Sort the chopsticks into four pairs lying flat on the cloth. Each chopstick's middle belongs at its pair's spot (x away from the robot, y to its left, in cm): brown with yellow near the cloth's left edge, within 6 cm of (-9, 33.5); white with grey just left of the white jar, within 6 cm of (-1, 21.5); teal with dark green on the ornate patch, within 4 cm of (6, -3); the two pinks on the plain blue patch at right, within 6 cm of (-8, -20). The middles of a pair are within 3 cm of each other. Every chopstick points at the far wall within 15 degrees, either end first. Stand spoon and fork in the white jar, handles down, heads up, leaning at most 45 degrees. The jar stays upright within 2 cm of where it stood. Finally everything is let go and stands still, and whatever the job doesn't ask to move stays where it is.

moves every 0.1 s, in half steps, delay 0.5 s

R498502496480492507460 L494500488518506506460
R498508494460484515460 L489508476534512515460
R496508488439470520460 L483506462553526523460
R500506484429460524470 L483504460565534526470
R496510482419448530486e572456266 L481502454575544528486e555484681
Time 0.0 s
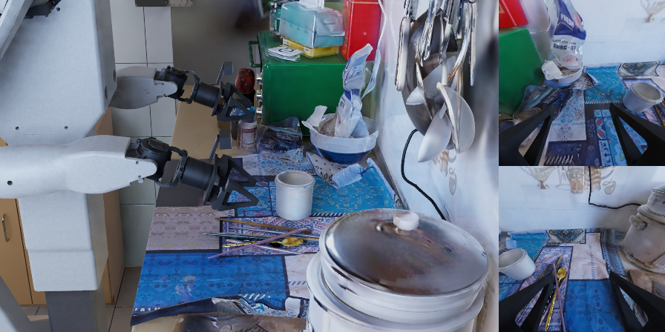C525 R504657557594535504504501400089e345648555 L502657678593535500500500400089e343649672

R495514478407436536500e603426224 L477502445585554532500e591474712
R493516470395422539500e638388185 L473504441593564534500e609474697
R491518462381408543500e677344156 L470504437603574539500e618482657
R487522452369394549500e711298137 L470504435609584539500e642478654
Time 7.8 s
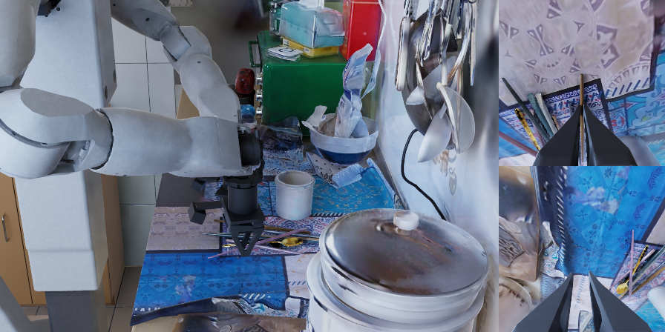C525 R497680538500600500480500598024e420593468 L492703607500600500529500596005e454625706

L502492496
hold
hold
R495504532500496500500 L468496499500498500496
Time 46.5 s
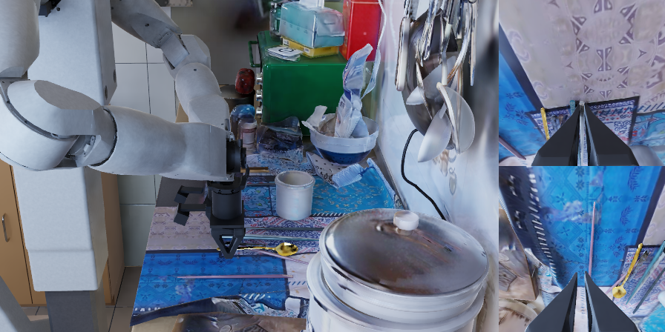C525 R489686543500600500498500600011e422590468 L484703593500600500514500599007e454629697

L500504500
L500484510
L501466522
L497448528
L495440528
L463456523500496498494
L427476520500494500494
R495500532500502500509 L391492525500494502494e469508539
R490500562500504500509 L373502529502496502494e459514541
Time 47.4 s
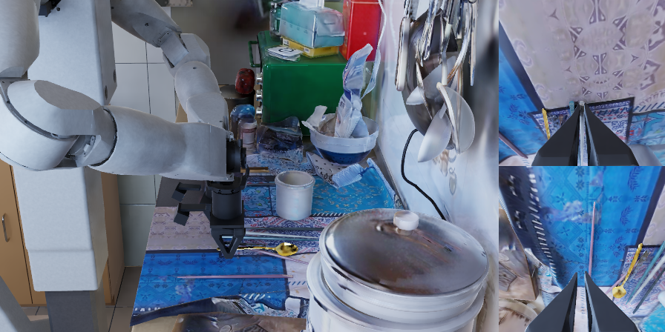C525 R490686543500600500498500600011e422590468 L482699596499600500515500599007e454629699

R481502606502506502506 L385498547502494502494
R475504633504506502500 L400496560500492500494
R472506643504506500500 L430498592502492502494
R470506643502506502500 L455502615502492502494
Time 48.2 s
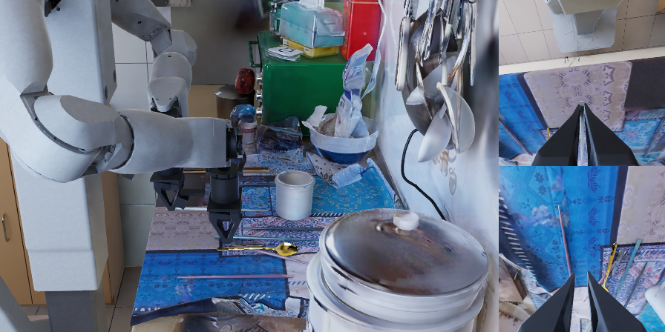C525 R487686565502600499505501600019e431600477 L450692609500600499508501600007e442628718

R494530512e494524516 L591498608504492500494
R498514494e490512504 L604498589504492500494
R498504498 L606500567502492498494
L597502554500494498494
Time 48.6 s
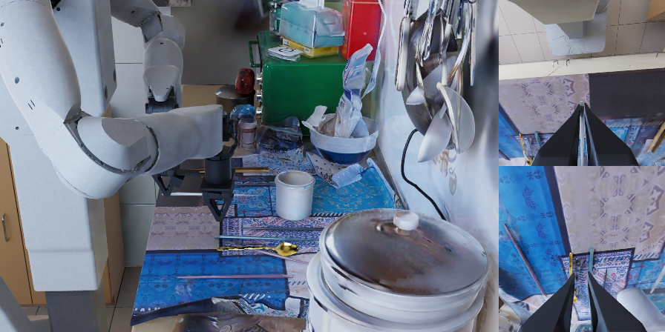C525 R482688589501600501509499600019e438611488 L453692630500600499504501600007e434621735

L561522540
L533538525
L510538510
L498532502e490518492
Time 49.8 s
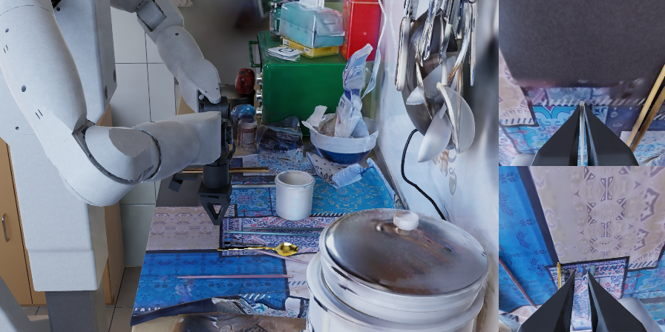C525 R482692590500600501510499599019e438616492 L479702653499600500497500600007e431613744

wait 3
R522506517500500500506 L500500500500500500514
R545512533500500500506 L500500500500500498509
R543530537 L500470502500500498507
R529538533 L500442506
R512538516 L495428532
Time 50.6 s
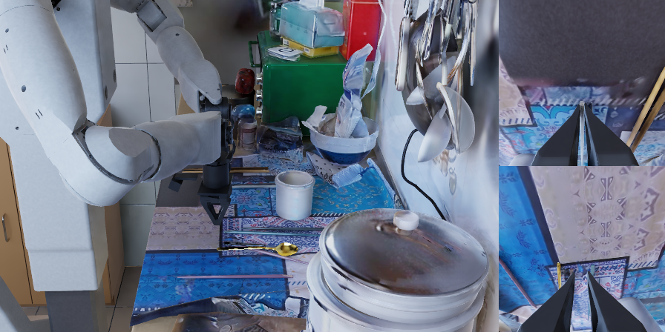C525 R482692590500600501510499599019e439616493 L479702653500600500497500600007e431613744

R500534506 L500432568
R496526500 L491446600
R496514502 L490470578
R496512502 L488472580
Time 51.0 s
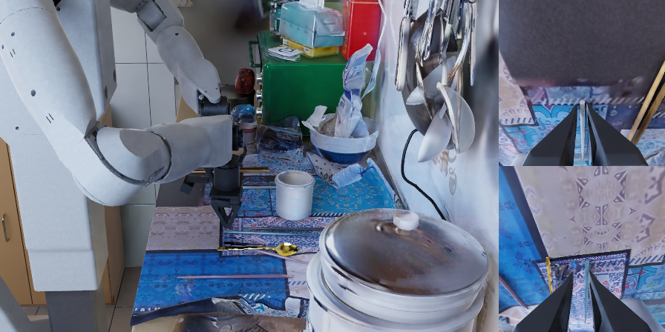C525 R489697595501600501510499599024e442619497 L477698652499600499498501600015e430611746

R498508504 L491478550
R498510504 L486468566
R496510506 L488462590
R496508506 L492470578
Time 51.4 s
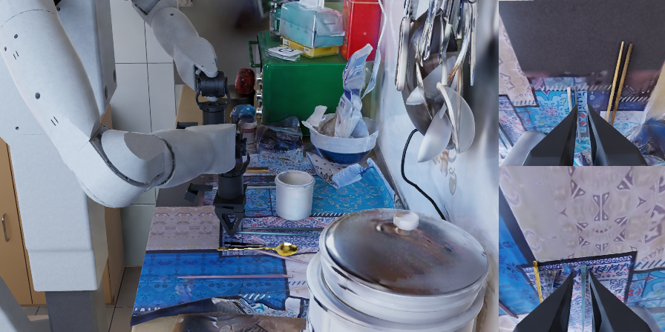C525 R490702594501600500511500599024e442620500 L477687667501600501497499600015e425602755

R496508504 L494478564e459466525
R496508504 L493482542e468476517
R496508506500500500475 L487490524
R496508506500500500475 L488500518
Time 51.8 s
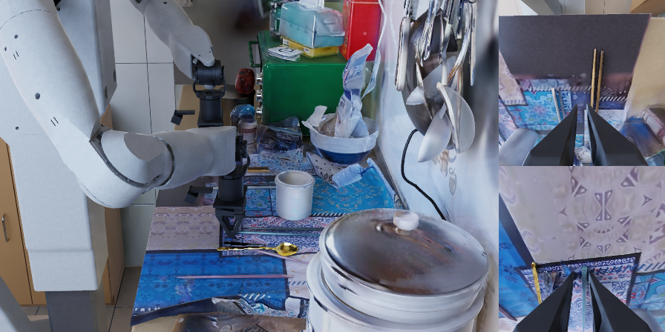C525 R490703594501600500511500599024e442621500 L474682676500600498499502600015e417594762

R496508512504500500488 L496502506
R496508516506500500494
R496508518506500500494
R496508516506500500494
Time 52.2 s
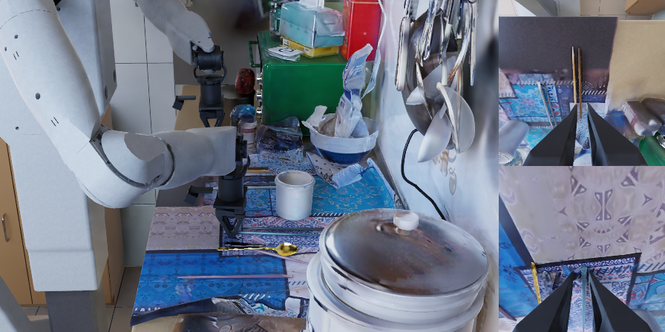C525 R490703593501600498510502599012e442621500 L474677686501600499497501600015e411587767

R496488518506500500494
R496468518506500500494
R498446512
R502434504
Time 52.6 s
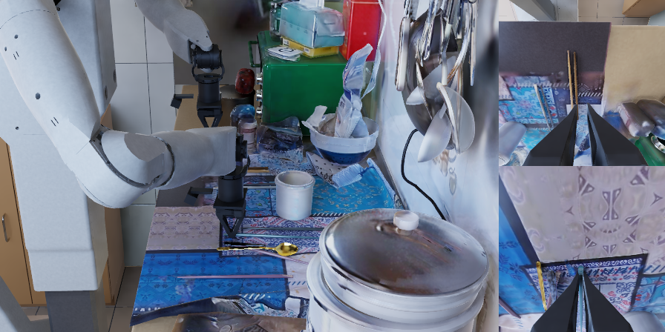C525 R490703592501600497511503599006e442620500 L473678687501600500497500600015e409586767

R512456496
R508484496e496498496
hold
R492506498
R496504498
hold
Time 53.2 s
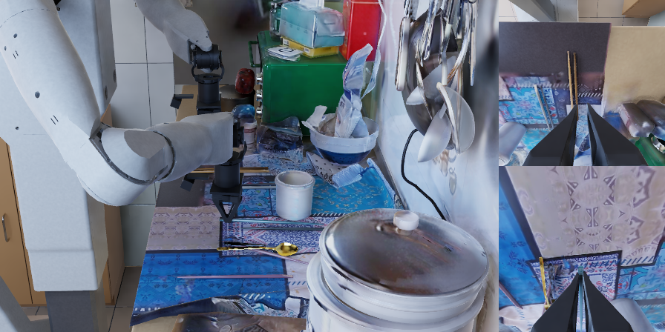C525 R489692596501600500510499600006e443619499 L473678687501600500497500600015e409586767

hold
hold
R528504499500494500494
R556506497502490500494
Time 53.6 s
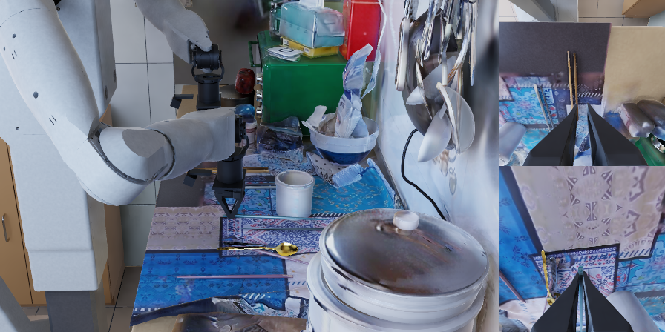C525 R489692596501600500510500599006e443619499 L473678687501600500497500600015e409586767

R558524497500494500494
R546532507502496498494
R520534512
R502530508
R496522504
R496516506
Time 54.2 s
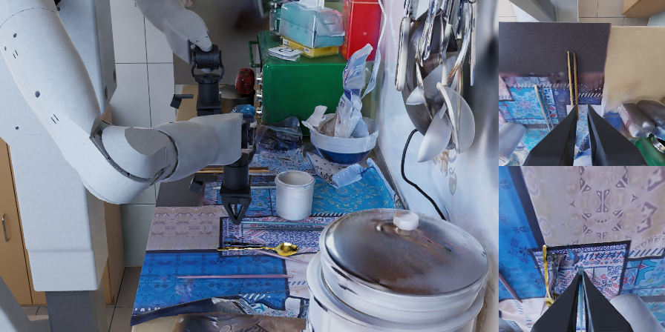C525 R496695593500600499506501600006e444619500 L473678687501600500497500600015e409586767

R498510506
R498508506
R498504506
R498502506
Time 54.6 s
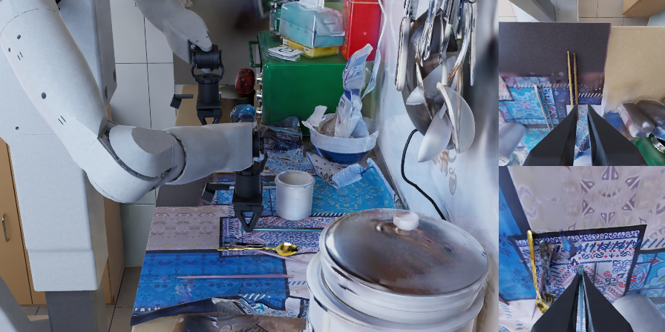C525 R499701594501600500505500600006e446620502 L473678687501600500497500600015e409586767

R498502506500500500514
R498502504500500500509
R498500504500500500507
hold
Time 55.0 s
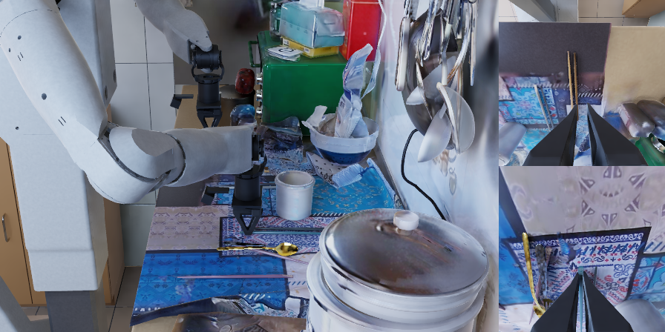C525 R499702594501600500505500600006e446620503 L473678687501600500497500600015e409586767

hold
hold
R502472498500500502500
R504446496
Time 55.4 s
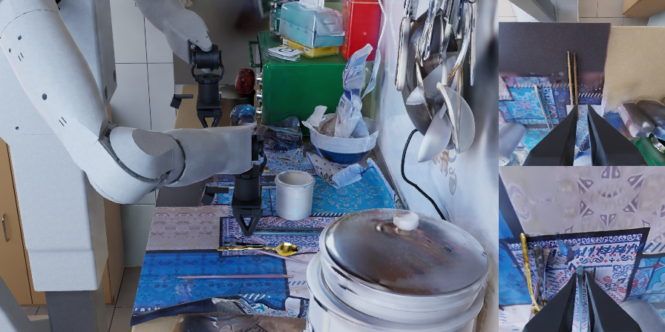C525 R499702594501600500505500600015e446620503 L473678687501600500497500600015e409586767

R523436477502502516536
R551436453501504526536
R586448418501510536523
R592458404501510546505
R590472410501510546500
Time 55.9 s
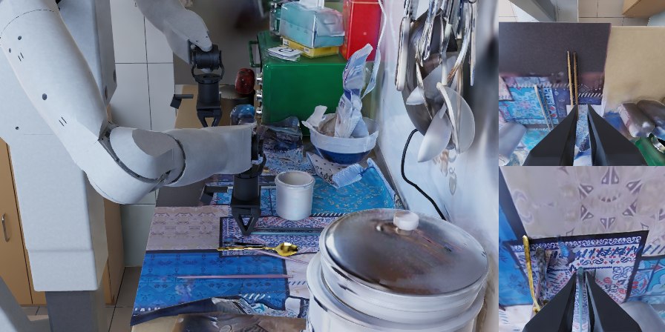C525 R497699595498600500504500600015e447619503 L473678687501600500497500600015e409586767

R584480424501508540500
R555500463503506524500e557458529
R532520489504502512500e545464523
R518510496
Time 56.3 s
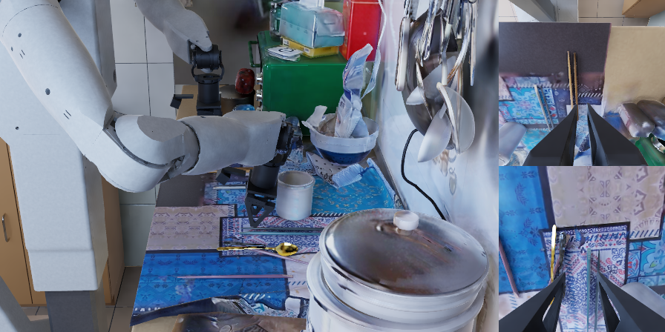C525 R506689584469595503507499600050e453613503 L473678687501600500497500600015e409586767

R520494501
R510490502
R508492500
R506494500
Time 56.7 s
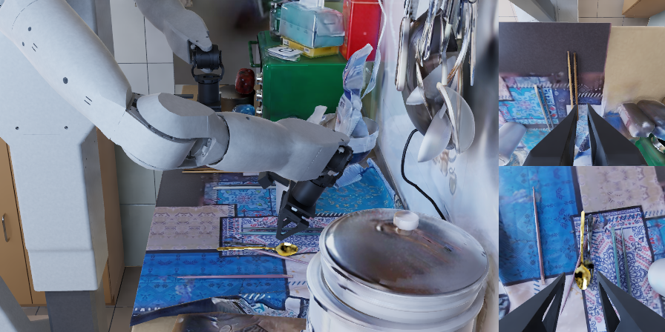C525 R516690572450587505511500599050e461607506 L473678687501600500497500600015e409586767

R506494500
R504496500
R502498500
hold
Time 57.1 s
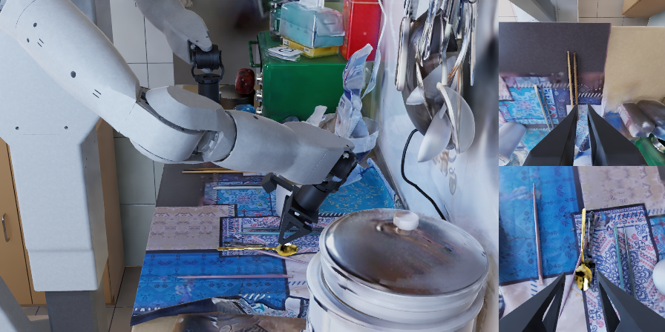C525 R517691572450586506511500599050e464606508 L473678687501600500497500600015e409586767

hold
R498522502500502500500
R496542504500504500500
R496546502e510502514
R488544502e512496512
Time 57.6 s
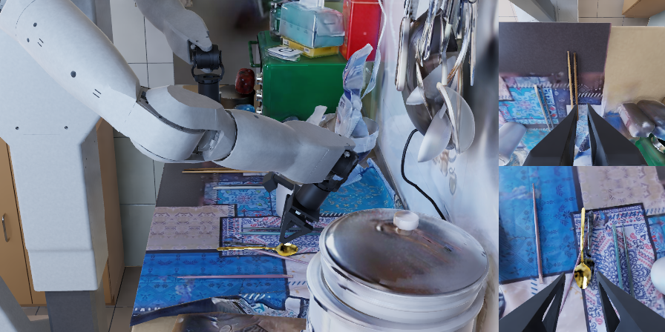C525 R518690572450586506512500599050e464606508 L473678687501600500497500600015e409586767

R496528498
R512510504
R508508504
R500510502
R498508502
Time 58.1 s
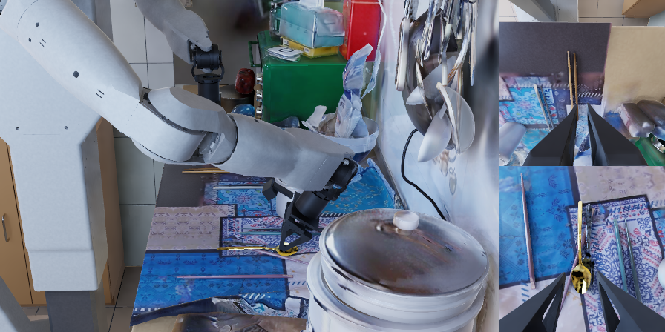C525 R515699572449586507513500599050e464606509 L473678687501600500497500600015e409586767

R498506500
R498504500498498500460e506494500
R498504500498498500460e506494500
R498502500500500500464
